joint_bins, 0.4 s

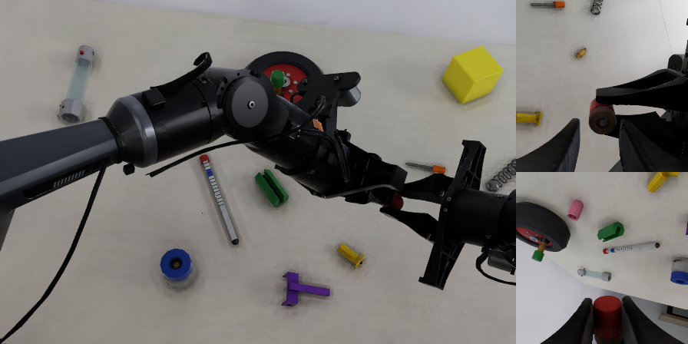R joints -11 87 -42 66 59 40, 294 -189 171, 38 71 -60, -92 23 -31, 21. L joints -45 115 -94 -37 41 -5, 293 -152 196, 9 -69 -72, -37 -69 62, 29. Camera 10 -61 722, 48 7 -87, 14 -99 0

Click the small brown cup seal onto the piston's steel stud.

128 128 128 128 128 128 0 128 128 128 128 128 128 71
